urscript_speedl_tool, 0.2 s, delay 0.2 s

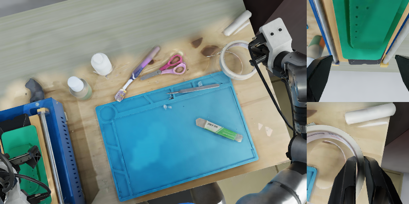R 255 705 272, -31 76 57, 88 0 47, 9. L -274 600 3, -13 91 39, -94 1 -34, 79. Camera 760, 0 98 19, 100 0 0

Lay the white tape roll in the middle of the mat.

speedl(in_tool([-0.001, -0.002, 0.001, -0.01, -0.01, 0.00]), a=5) # right
rq_move(255) # right
speedl(in_tool([0.000, 0.000, 0.000, 0.00, 0.00, 0.00]), a=5) # left
rq_move(7) # left
